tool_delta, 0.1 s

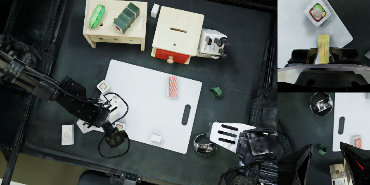R 234 536 -38, 0 100 1, -96 0 26, 52. L -128 693 26, -3 100 1, -82 -2 -58, 25. Camera 721, 0 99 14, 100 0 0

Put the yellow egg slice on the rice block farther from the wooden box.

R500500500500500500501 L489540468501502518489
